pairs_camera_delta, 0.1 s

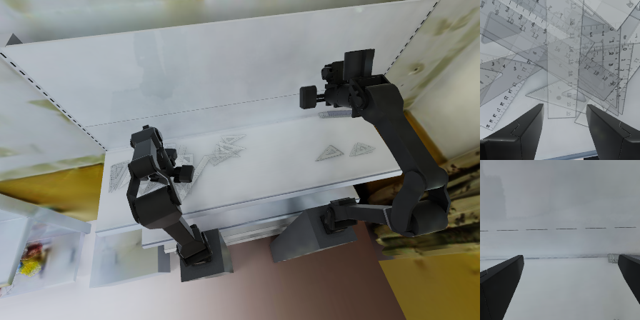R 257 -217 663, -15 -36 92, 98 -16 9, 86. L -255 87 767, 1 60 80, 100 4 -5, 37. Camera 754, 0 -48 -87

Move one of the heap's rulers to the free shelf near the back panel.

R: position x=+0 y=+0 z=+0 | L: position x=+0 y=+4 z=+6 rotation rx=+0.0 ry=-0.2 rz=+0.0 grip=+1
